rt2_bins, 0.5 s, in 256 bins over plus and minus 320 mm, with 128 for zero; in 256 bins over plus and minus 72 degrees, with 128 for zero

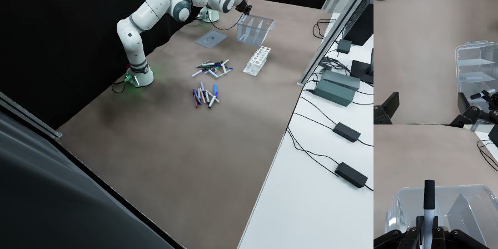R 403 337 208, 30 64 -71, 95 -19 23, 15. L 550 524 478, -1 7 -100, -7 -99 -7, 88. Camera 854 -1146 862, -34 44 -83, 83 55 -6

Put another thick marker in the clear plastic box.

0 128 119 130 128 129 127 155 128 128 128 128 128 128 0
